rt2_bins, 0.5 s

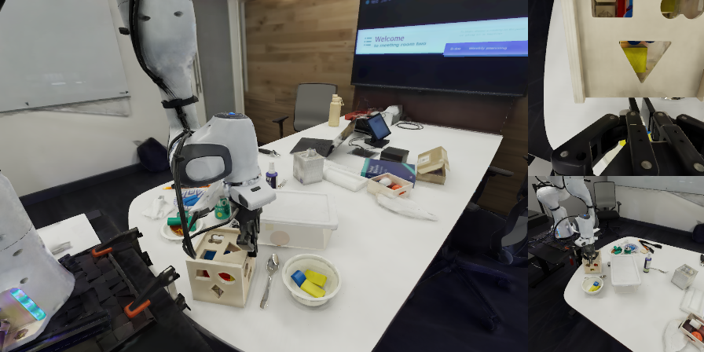R 410 -148 133, 4 -7 -100, 85 53 -1, 12. Camera 81 -513 586, 64 63 -44, 69 -72 -2

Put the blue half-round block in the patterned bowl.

0 165 87 132 156 142 58 121
